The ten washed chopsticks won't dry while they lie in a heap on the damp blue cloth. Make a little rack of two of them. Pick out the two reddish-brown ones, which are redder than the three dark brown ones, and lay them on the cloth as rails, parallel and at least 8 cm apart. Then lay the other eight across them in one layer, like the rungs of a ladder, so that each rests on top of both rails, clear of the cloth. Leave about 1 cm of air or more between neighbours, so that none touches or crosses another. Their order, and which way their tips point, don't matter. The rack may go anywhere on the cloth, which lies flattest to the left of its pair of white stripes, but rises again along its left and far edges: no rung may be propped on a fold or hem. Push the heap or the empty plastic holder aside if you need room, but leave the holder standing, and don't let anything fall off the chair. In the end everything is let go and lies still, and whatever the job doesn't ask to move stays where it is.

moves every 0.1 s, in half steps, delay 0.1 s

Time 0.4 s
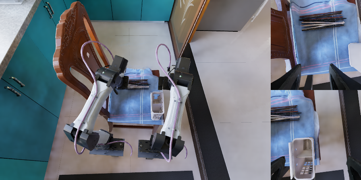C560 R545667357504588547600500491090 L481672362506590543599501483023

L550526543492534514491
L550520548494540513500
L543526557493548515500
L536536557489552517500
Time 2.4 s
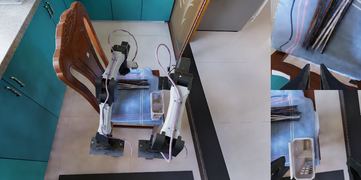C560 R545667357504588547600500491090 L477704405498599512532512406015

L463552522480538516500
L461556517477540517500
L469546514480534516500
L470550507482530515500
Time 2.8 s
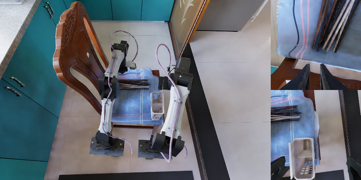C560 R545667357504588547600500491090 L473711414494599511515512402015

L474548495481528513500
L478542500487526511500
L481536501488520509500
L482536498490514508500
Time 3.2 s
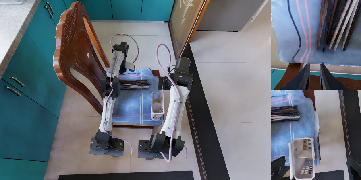C560 R545667357504588547600500491090 L471716415490599508502509400015

L485536499489510506500
L488534496489508506500
L488536496489506506500
L488534490487504505500
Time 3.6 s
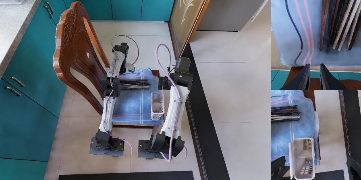C560 R545667357504588547600500491090 L471720417488599508497508400015

L489532489489502504500
L489532489488502502500
L490528485488500502500
L490524485488500502500
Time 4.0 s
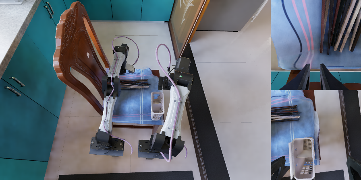C560 R545667357504588547600500491090 L471721418488599508496507400015

L490522485488500502500
L490522485488500502500
L490522485488500502500
L489518483488500502500
L490512485490500502500
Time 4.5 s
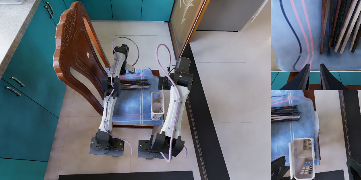C560 R545667357504588547600500491090 L470723417488599506495505400015

L493506488493500503500
L497502493
L500500496
hold
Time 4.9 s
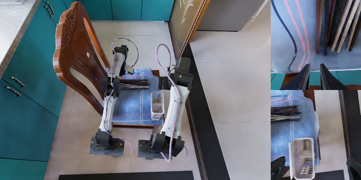C560 R545667357504588547600500491090 L469724416487599503496502400015

hold
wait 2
L478520500498500507500
L461536499498500511500
L455538504501500515500
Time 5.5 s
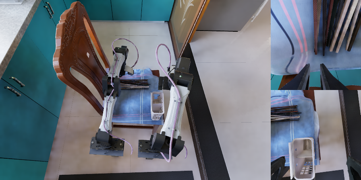C560 R545667357504588547600500491090 L468730413484599497495496400015

L456514519509500514500
L463492533518500513500
L473484531519500512500
L479490523514500510500
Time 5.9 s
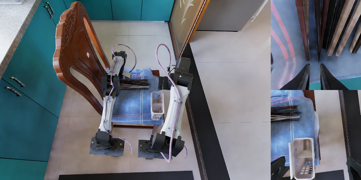C560 R545667357504588547600500491090 L462737413476597495495494400015

L482488520512500508500
L486476525515500505500
L489482521512500504500
L489488521514500503500
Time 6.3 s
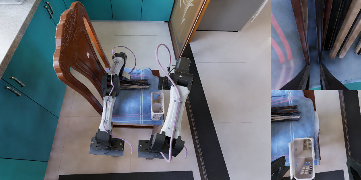C560 R545667357504588547600500491090 L461739413474596495495493400015

L489490521514500503500
L489494521512498504500
L489498521512498504500
L489498521512498504500
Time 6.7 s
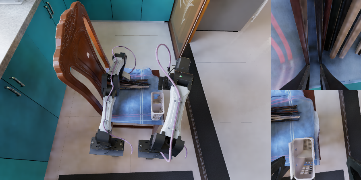C560 R545667357504588547600500491090 L461739413474597496495494400015

L489498521512498504500
L489498521511498502500
L489498521511498502500
L489498521510498503500
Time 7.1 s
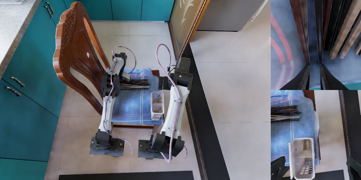C560 R545667357504588547600500491090 L461739413474596496494494400015

L488496519510498503500
L489496521511498502500
L489496521511498502500
L486500525511498502500
L481502529510498503500
L481504529510498503500
L483506528511498502500
L489510521510498503500
L494510519508498504500
L501508519508496504500
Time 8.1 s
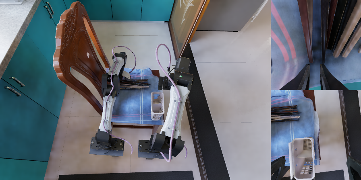C560 R545667357504588547600500491090 L461739414474596497494496400015

L507508519508496504500
L507508519508498504500
L510508515507496502500
L513508512507496502500
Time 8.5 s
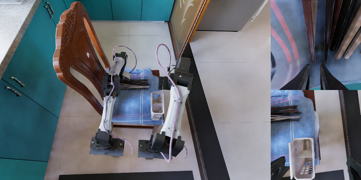C560 R545667357504588547600500491090 L462739415473596498494496400015

L513508512506496500500
L509508512504496500500
L507508512504496500500
L506506511504496500500
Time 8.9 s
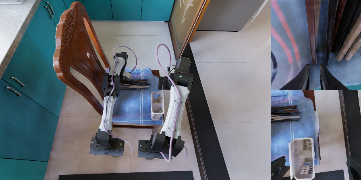C560 R545667357504588547600500491090 L462739416473596499494497400014

L502506506
L502506506
L502506506
L500504506
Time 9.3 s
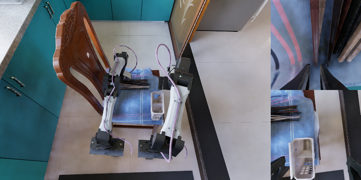C560 R545667357504588547600500491090 L463739416473596499496498400015

L500504506
L500504504
L500504504
L500502504
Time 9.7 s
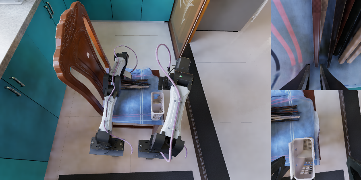C560 R545667357504588547600500491090 L463739416473596500496499400015

hold
hold
hold
hold
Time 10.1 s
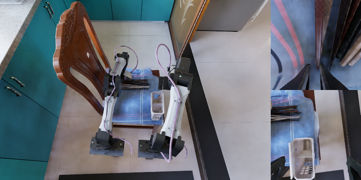C560 R545667357504588547600500491090 L464740417473596500496499400014

hold
L497496497
L497494497
L497494497
L498494494500500500486
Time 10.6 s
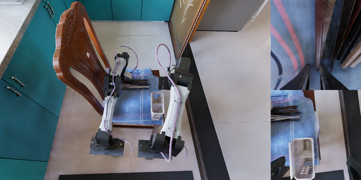C560 R545667357504588547600500491090 L464741417473596500496499400014

L496494491500500500486
L498494490500500500495
L496490491
L497484493
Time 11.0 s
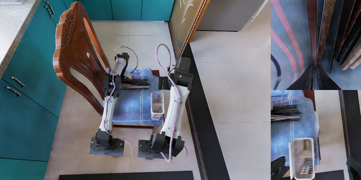C560 R545667357504588547600500491090 L464741417473596501496500400005

L498476494
L498456488
L496438482
L493432458
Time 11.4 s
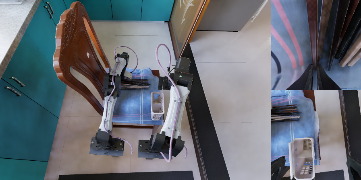C560 R545667357504588547600500491090 L464740415473596499496498400005

L490420438
L492418443
L497426456515500499496
L498452454517502500496
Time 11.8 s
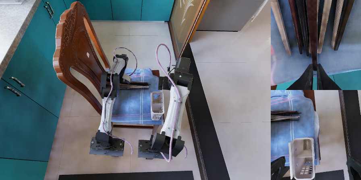C560 R545667357504588547600500491090 L461732404471596496496494400005

L496474433511502500496
L500476432513500500496
L503472439518500497496
L505470440518500497496
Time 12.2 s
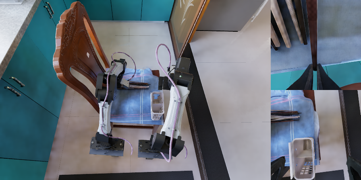C560 R545667357504588547600500491090 L458732389469595493496491400005

L509470439518502497496
L513474438516502498496
L513478433515500499496
L513480431513500500496
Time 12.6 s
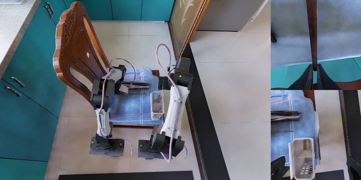C560 R545667357504588547600500491090 L458731375469595495495494400005

L514482429513500500496
L514482429513500500496
L515484426511500500496
L517484425511500502496
